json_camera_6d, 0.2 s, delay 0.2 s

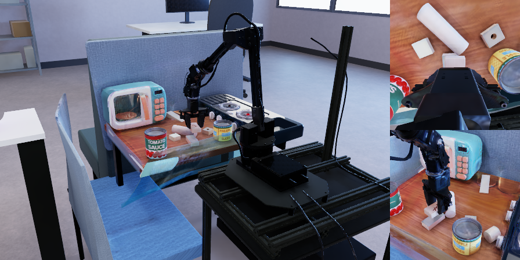R -4 -19 1186, 0 93 37, 96 -11 26, 29. Camera 503, 0 -92 -39
{"arm": {"position": [-0.004, -0.019, 1.186], "rotation": [-0.277, -0.359, 0.892, 0.961, -0.106, 0.255], "gripper": 0.029}}

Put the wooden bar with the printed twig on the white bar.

{"arm": {"position": [-0.010, 0.000, 1.177], "rotation": [-0.310, -0.372, 0.875, 0.951, -0.115, 0.288], "gripper": 0.000}}
